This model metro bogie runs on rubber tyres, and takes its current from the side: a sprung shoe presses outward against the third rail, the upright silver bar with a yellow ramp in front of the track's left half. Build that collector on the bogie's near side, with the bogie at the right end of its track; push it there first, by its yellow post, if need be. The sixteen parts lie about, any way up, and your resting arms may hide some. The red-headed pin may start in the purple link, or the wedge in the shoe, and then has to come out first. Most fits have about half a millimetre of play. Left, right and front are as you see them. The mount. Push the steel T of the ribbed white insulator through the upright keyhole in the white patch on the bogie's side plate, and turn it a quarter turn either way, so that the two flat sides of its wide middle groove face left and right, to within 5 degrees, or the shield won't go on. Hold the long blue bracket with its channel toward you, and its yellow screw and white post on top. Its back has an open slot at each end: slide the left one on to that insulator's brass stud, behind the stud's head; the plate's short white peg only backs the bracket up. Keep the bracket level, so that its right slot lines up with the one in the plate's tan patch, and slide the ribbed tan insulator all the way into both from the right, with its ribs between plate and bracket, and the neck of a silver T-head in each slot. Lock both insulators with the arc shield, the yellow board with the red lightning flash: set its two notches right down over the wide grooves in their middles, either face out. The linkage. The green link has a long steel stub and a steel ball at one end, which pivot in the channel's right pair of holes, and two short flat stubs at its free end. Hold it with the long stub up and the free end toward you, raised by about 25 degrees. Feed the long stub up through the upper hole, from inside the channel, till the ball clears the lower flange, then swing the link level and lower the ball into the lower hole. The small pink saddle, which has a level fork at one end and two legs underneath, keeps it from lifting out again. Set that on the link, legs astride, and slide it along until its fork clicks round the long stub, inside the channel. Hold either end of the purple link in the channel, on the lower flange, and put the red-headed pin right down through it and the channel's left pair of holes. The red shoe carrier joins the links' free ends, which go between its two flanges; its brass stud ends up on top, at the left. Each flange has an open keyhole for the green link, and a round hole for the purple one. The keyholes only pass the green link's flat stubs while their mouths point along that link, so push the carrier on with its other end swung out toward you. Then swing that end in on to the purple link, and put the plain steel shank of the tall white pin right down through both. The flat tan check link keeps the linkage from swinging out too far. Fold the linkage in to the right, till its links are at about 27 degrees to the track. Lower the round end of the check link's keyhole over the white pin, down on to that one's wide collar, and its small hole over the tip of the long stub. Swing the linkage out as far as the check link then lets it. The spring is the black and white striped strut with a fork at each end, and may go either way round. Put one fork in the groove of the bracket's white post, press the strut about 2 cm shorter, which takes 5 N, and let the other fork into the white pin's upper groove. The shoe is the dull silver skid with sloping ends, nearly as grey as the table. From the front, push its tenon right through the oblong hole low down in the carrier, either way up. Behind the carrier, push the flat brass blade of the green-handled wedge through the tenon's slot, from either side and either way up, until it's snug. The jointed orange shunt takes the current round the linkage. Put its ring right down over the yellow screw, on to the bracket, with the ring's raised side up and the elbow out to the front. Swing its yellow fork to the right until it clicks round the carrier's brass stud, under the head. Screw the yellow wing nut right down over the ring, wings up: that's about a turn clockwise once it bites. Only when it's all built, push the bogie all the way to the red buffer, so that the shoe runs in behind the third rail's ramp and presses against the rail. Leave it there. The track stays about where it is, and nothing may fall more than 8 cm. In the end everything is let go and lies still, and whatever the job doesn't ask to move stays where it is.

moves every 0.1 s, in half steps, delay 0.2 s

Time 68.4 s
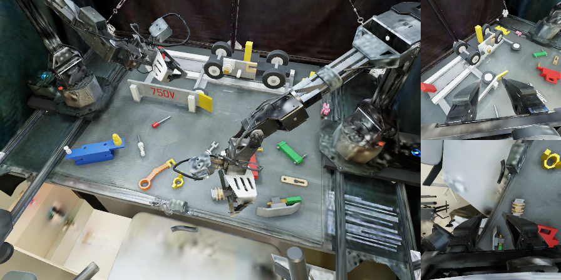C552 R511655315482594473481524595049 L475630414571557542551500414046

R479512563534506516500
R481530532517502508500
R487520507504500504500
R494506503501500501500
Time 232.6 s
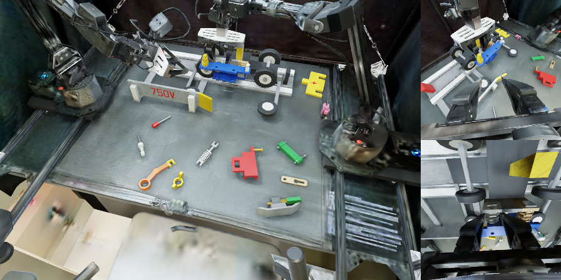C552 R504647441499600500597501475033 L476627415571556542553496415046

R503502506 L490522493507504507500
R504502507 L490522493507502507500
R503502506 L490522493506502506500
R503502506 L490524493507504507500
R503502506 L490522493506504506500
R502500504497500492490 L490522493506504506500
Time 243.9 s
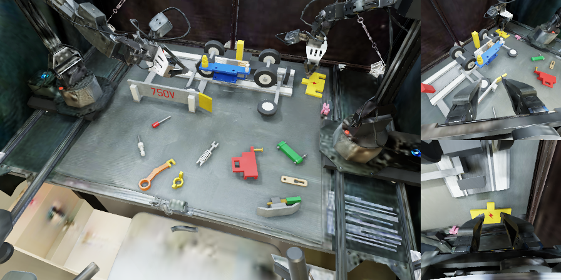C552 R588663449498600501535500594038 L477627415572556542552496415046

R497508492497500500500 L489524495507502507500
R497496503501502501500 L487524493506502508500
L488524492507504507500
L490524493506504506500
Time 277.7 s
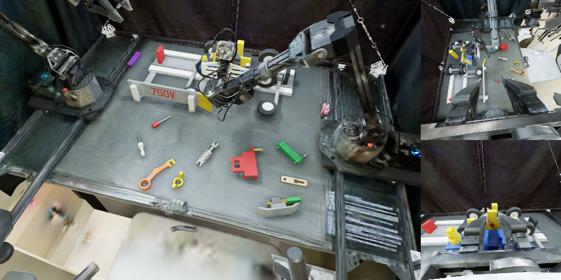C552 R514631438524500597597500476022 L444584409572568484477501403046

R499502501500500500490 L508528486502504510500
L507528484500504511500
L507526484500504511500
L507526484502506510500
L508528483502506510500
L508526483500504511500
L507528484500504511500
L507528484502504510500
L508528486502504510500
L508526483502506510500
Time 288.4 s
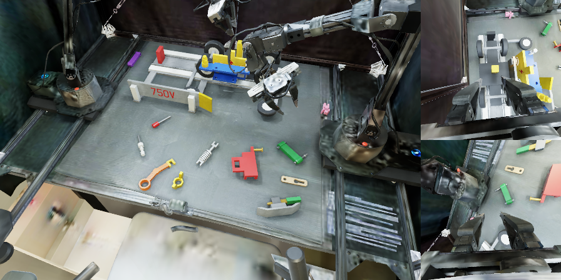C552 R555641380553575460416541465038 L517629465557581489477502403046

R488500464450474541500 L502518472496504504500
R492542470462482528500 L502516472496504504500
R494578478474490516500 L504518470496504504500
R505608477485496505500 L502518472496504504500
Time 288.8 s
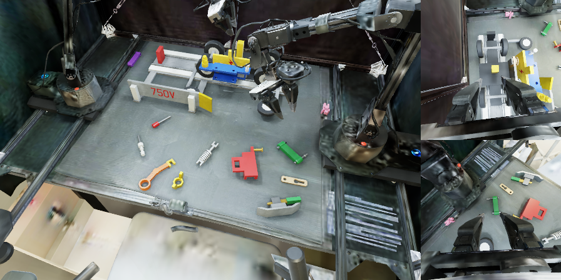C552 R552641374543573447419506442038 L517629465557581489477502403046

R514622477490498499500 L502518472496504504500
R523598470 L504516470494504503500
R530572462 L504518470496504504500
R521536473499500499500 L502516472496504504500
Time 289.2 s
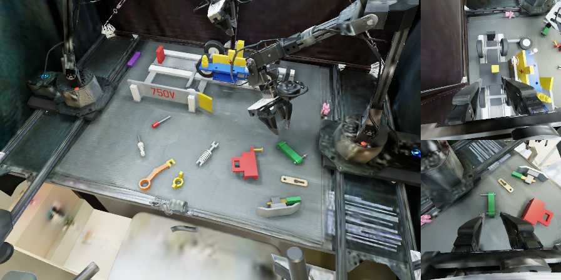C552 R553660372542571444420500440038 L517629465557581489477502403046

R505516489500502500500 L502516472496504504500
R503504494 L502518472496504504500
R505502491 L502518472496504504500
R505502491 L504518470496504504500
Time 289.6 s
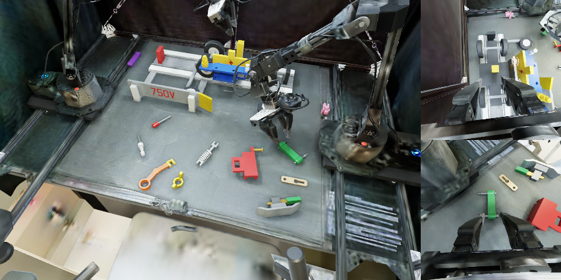C552 R554664370541572445420499440038 L517629465557581489477502403046

R505502491 L501520470496504504500
R505502491 L504516470496504504500
R505502491 L504518470496504504500
R505500491 L501518470496504504500
R507500490 L502516469496504504500
R505500491 L502518469496504504500
R504500493 L501518470496504504500
R507500493 L501518470494504506500
R507502493 L501516470496504504500
R508502494 L501518467494504503500
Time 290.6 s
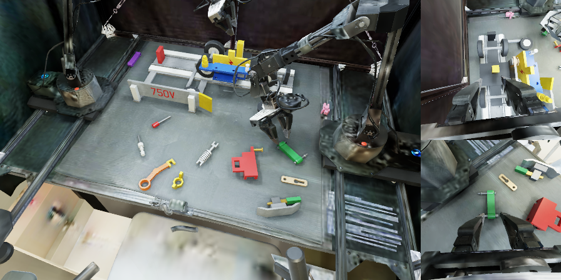C552 R554664370541572444420499440038 L517629466558581489478503403046

R506502497 L502520469496504504500
R503502497 L501518467494504506500
R503500497 L498520470494504506500
R506500497 L501516470494504506500
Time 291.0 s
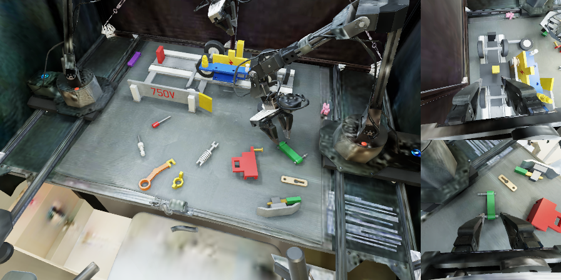C552 R554664370541572444420499440038 L517629466558581489478503403046

R504500496 L501516470496504504500
R503500497 L502516472496504504500
R503500497 L502518472496504504500
R503500497 L502516472496504504500
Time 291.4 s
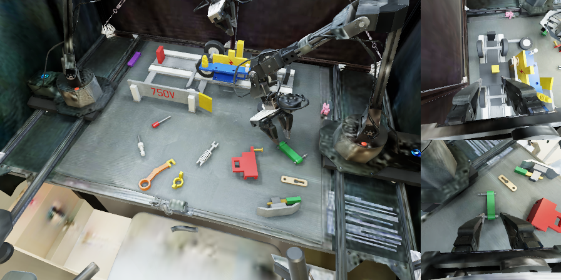C552 R554664369541571444420499440038 L517629466558581489478502403046

R504500496 L502518472496504504500
R503500497 L502516469496504504500
L502518472496504504500
L502516472496504504500
L502516469494504503500
L502516472496504504500
L504516470494504503500
L502518469496504504500
L499516472496504504500
L501518470496504504500
R514512488499500499500 L501518470496504504500
R524522478499498499500 L502518469494504506500
R522520480 L502518469496504504500
R517520483 L502516472496504504500
R514522483 L502518472496504504500
R512522484 L502516472496504504500
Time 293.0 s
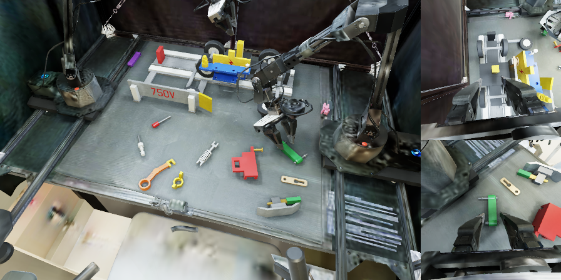C552 R558667366543570443420500440038 L517629466558581489478502403046

R507514490 L502518472496504504500
R507512493 L502518472496504504500
R507512493 L501518470496504504500
R507514493 L502518469496504504500
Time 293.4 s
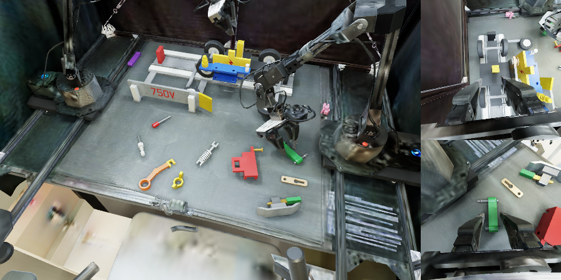C552 R560670364543571443420500440038 L517629466558581489478502403046

R498508496 L502516472496504504500
R492504503501500501500 L501516470496504504500
R489500506502500504500 L501518470494504506500
R490500504 L501518470494504506500
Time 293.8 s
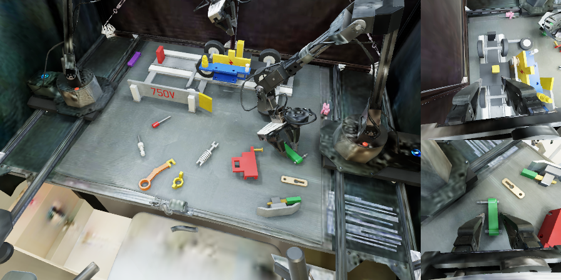C552 R560672363543570443420500440038 L517629466558581489478503403046

R490500504 L501520470494504506500
R490500504 L504518470496504504500
R490500504 L504516470494504503500
R489500506 L502516472494504503500
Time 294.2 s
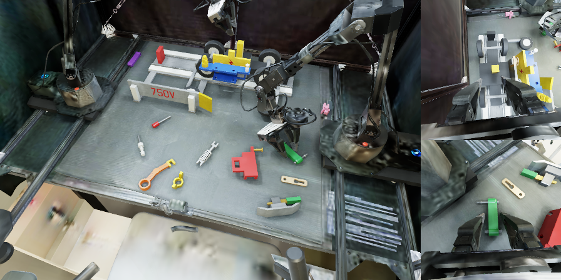C552 R560672363543570443420500440038 L517629465557581489478502403046

R489500506 L502518472496504504500
R490500504 L502518472496504504500
R492500506 L502516472496504504500
R492500506 L501518473496504504500
R490500504 L501518473496504504500
R490500504 L502518472496504504500
R490500504 L502516472496504504500
R490500504 L502516472496504504500
R490498504 L502518472496504504500
R486496509503502506500 L502518472496504504500
R485492510502502507500 L502518472496504504500
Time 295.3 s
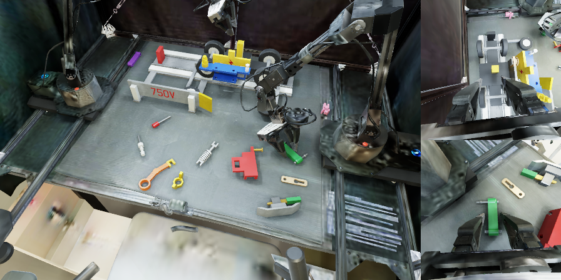C552 R560672363542571443420500440038 L517629465557581489478502403046

R482490513503502508500 L502518472496504504500
R488492510503502506500 L502516472496504504500
R492494509 L501520473496504504500
R497500503 L501518470496504504500
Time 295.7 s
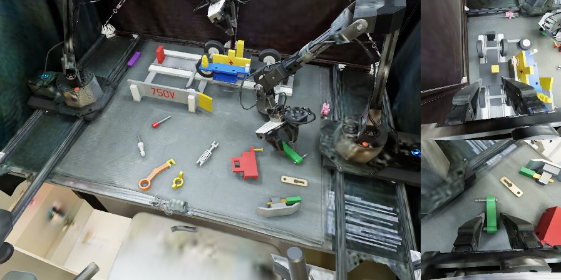C552 R558671363540572444420498440038 L517629465557581489478502403046

R501502501500498500500 L504518470496504504500
R506504497500498497500 L501516470496504504500
R506504497 L502518469496504504500
R504504498 L502518469496504504500
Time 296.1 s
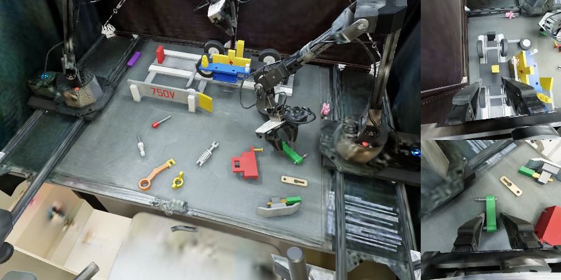C552 R558671364540572444420498440038 L517629465557581489478502403046

L502518469496504504500
L501518470496504504500
L501516470496504504500
L501518470496504504500
L502518469496504504500
L502518469494504506500
L501518470496504504500
L501518467496504504500
